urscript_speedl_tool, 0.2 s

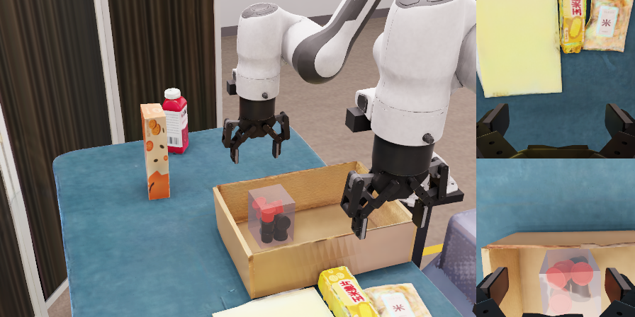R 37 632 1079, -1 100 1, 96 1 28, 85. L 212 490 640, 0 100 1, 96 0 28, 85. Camera 810, 0 51 86, 100 0 0

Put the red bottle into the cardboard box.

speedl(in_tool([0.125, -0.030, -0.039, 0.00, -0.02, 0.05]), a=5) # right
rq_move(0) # right
speedl(in_tool([0.000, 0.000, 0.000, 0.00, 0.00, 0.00]), a=5) # left
rq_move(0) # left
